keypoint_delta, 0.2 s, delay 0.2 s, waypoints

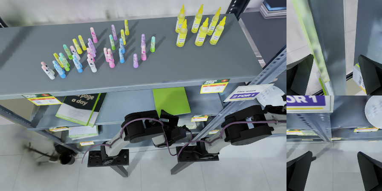R 548 708 305, -3 56 83, 100 -3 5, 87. L 105 951 397, 16 46 87, -7 89 -46, 86. Camera 931, -1 87 50, 100 1 0

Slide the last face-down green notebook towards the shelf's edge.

R500500500500500500500500500 L497499500489497509489485504
